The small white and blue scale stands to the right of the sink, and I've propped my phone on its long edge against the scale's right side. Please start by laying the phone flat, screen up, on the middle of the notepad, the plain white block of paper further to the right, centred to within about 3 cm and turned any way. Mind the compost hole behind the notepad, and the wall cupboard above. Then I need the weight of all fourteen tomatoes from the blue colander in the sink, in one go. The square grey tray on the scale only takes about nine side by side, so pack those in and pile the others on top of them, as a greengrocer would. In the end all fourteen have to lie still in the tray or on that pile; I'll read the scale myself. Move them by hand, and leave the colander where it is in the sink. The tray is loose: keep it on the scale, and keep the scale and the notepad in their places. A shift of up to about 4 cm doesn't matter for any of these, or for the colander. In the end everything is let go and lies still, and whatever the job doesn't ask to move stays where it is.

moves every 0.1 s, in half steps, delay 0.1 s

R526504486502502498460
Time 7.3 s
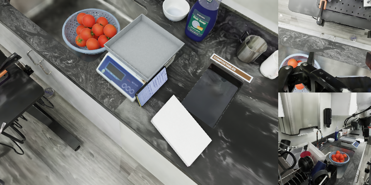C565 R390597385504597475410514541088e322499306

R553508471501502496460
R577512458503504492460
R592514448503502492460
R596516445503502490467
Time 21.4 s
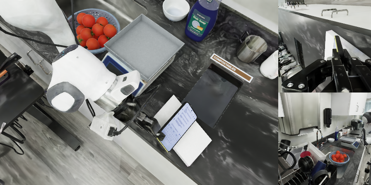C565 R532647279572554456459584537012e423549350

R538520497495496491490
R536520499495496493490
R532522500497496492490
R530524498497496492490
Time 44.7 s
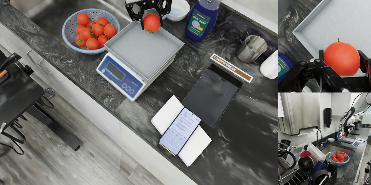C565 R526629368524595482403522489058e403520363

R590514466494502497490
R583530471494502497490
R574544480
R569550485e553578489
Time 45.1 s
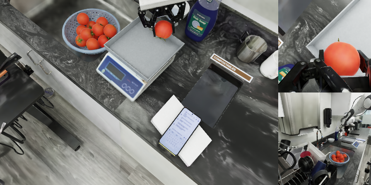C565 R535630361524595479403523491058e409527362

R557542490
R546542496
R536538497
R528538500
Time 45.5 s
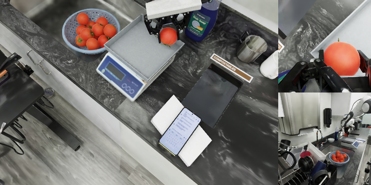C565 R540635360524595479403523491058e413533361

R525536503
R525530503
R527528503
R529526502497500494490
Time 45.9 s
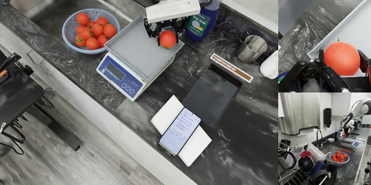C565 R540639360523595478403521491058e414535361

R529528502499500494490
R531530502499500494490
R531526502499500492490
R531520502499500492490
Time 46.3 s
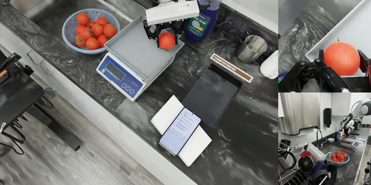C565 R539641360523595478403521490058e414536361

R531516502499500492490
R529512502499500494490
R529512502499502494490
R529512502499502494490
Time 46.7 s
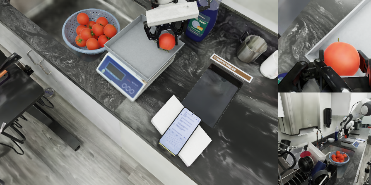C565 R540642360523595478403521490058e415537361

R526512501
R520512499
R512506498
R504504499
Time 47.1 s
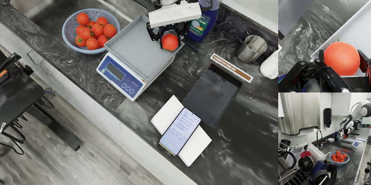C565 R543643360525594478403523490058e416539361

R500504500
R498504500
R498504498
R498504498
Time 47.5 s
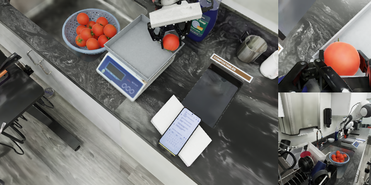C565 R543643360525594478403524491058e416540361

R498504498
R498504498
R498504498
R498504498500498500521
R498504498500498500521
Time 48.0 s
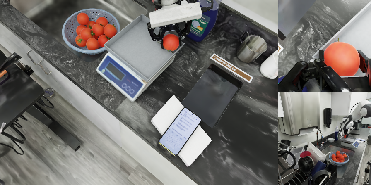C565 R543643360525594478403524491058e416540361

R498504498500500500521
R498500498500500500514
R498492500
R498486502
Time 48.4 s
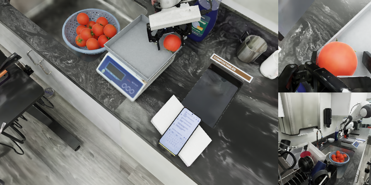C565 R543645360526594478403524491079e417541361

R498486502
R496486503
R496488503
R494490501
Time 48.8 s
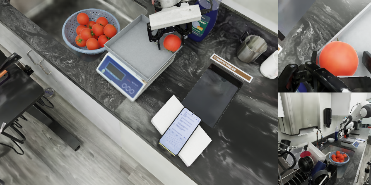C565 R544644360526594478404525491079e417540361

R494494501
R492500499
R484470504
R479440507
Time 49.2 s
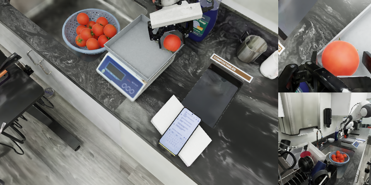C565 R544643360527594478404525491079e416539361

R452432516501500504500
R426434524503498506500
R414454521503498506500
R400474521505498505500
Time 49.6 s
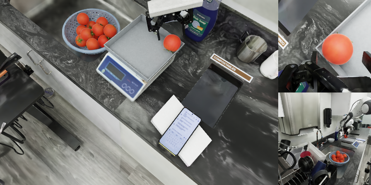C565 R541634363526594479404525490079e413533362

R394490520505500505500
R392498520506500503500
R390500523506500501500
R390500523506500501500
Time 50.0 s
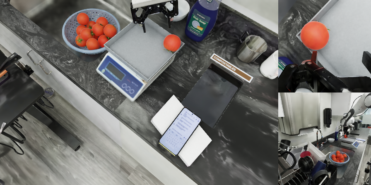C565 R528632368523596482403522490079e405523362

R392498522508500501500
R392500522508500501500
R394502520508500499500
R396504520508500499500
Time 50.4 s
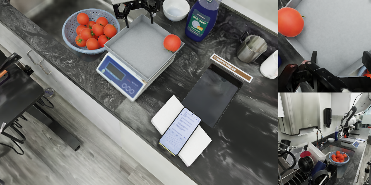C565 R513633373521597485403520490079e398514362

R396510522508498499500
R398514521510498501500
R402518521510500501500
R404524521510500499500
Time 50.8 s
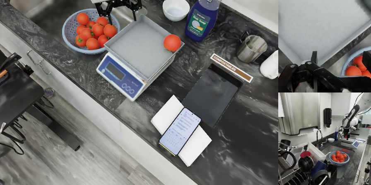C565 R499636378520597489402519489079e391508361

R408530522510500499500
R410534524510500499500
R414542523510500501500
R418546523510502501500
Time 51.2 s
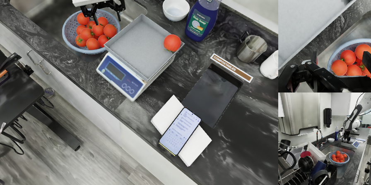C565 R486641382519598493402518488079e387505361

R422548522510502501500
R426552524512502500500
R428552524512502500500
R436550520510504499500
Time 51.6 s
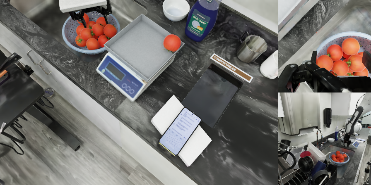C565 R473649386517598496402517487079e385505361

R455538512508504499500
R472538506508504499500e518512502
R486540504506504497500e525516503
R494542503506504497500
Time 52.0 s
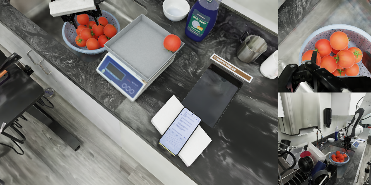C565 R464655389516599500402516487079e385505362

R498542498504504497500
R502540498
R504534497
R506532497
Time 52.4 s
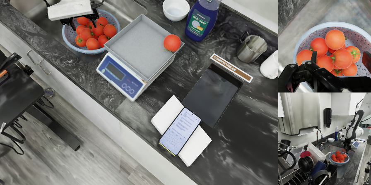C565 R462659390516599501402516487079e387507363

R506530497
R506528497504504497500
R508526497
R509522495
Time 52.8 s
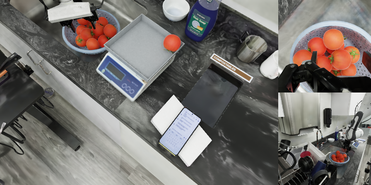C565 R461662390516599501402516487079e389508364

R511516494
R513512494
R513510494
R513510494
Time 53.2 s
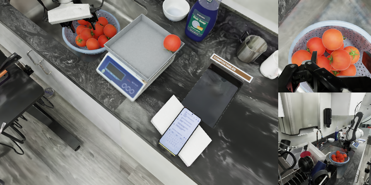C565 R460663390516599502402516487079e390509364

R513510494
R511510494
R508510497
R506506499
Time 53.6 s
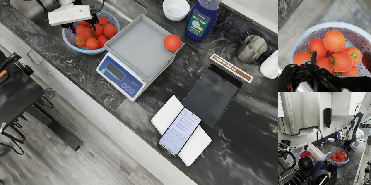C565 R461664390517599502402517488079e391509364

R504502503
R505500505
R505498505
R504498503
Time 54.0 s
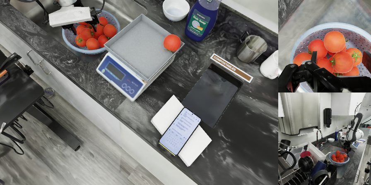C565 R462664390517598502402517489079e391510364

R502500500
hold
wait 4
R504528499
R508558501
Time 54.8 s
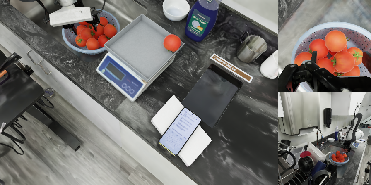C565 R462665390517598502402518490079e392511364

R510572501
R516584502
R519580504
R521572503
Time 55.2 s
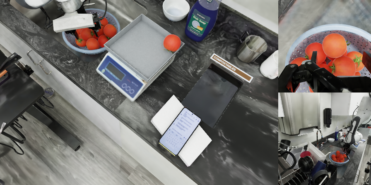C565 R462673390516599501402516490079e397516367

R521558505
R517540504
R517530504
R515524504
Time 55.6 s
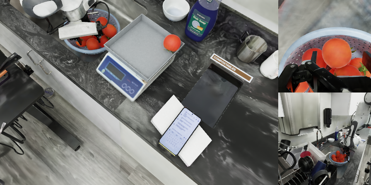C565 R464682390516599501402516490079e402523369

R513522504
R511520505
R510520503
R510520503
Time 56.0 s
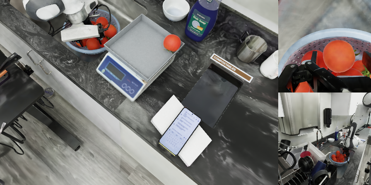C565 R465685390516599501402516490079e404526370

R510518503
R508514503
R508508503
R506502503
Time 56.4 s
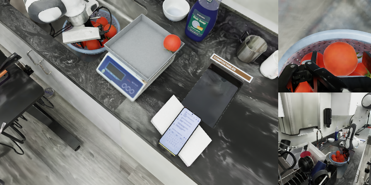C565 R465688390516599501402516490079e405528371

R506500501
R506498501
R504498501
hold
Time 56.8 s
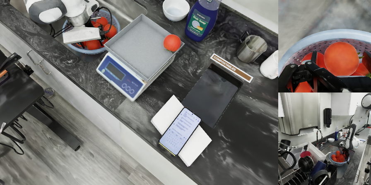C565 R466688390516599501402516490079e406529371

hold
hold
hold
hold
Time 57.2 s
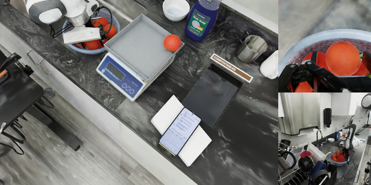C565 R466688390517598502402517489079e406529370

hold
R498498498500500500460
R498498498500500500460
R498498498500500500460
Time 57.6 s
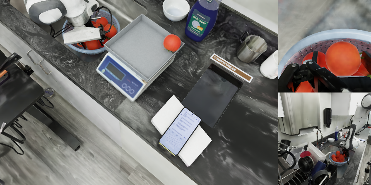C565 R466688390517598502402517489071e406529370

R498498498500500500460
R498498498500500500460
R498500498500500502460
R498500498500500502460
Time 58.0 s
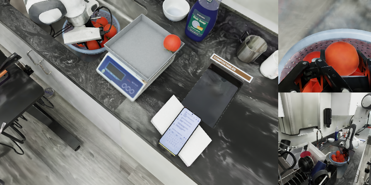C565 R466688390517598502402518489054e406529370

R498500498498500502460
hold
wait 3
R492466497
R488432498
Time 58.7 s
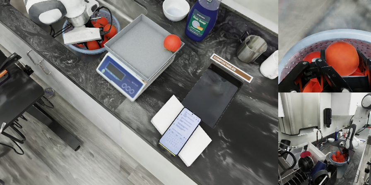C565 R466688390517598502402517489054e406528370

R485394496
R485364496
R489338493500500498490
R491326491
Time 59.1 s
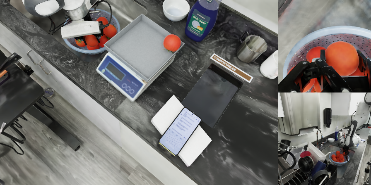C565 R466678390516599502402516489054e401521368

R494322487502502500490
R498322484
R515332474
R532342464
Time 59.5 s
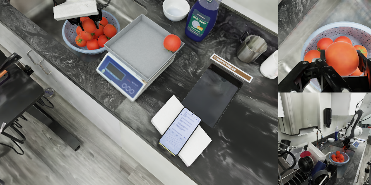C565 R467655390516599502402516491054e388506360

R549376455502500498490
R562406451
R574430450
R586452450
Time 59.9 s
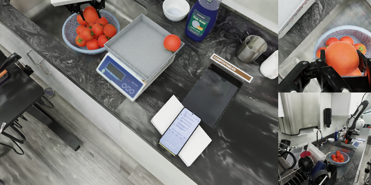C565 R473637384516599503402517491054e380499352

R593466454502502500490
R599474455
R579486469
R583496469
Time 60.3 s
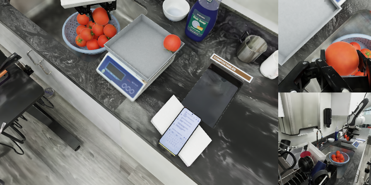C565 R484631376516599504402517492054e381499349

R587502468
R600504461
R583504469
R588504466
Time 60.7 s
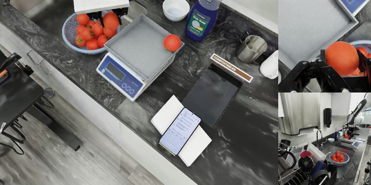C565 R493630370516599504402516492054e386502349

R590504466
R602502462502502500490
R585502471e555538489
R589502468
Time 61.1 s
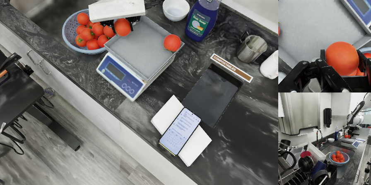C565 R502630364516599504402516492054e392505349

R593504468
R602502460
R585502471
R589504468
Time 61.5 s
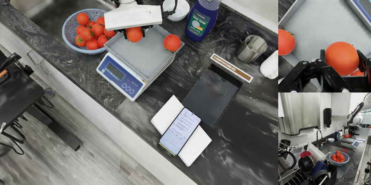C565 R511630359516599505402516493054e397509347

R593506468
R602506462504500499490
R587506472
R579522475
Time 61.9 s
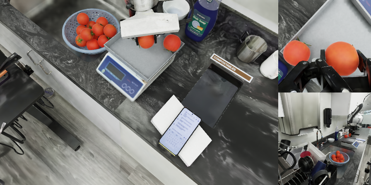C565 R521630353516599505402516492054e404515345

R568536483
R561542488
R550544493
R540540499
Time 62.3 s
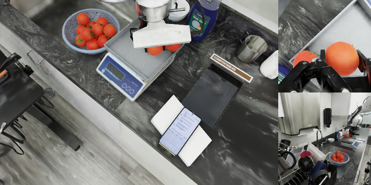C565 R528635349515599505401516493054e409521344

R533532502
R529526502
R527516503
R526514501
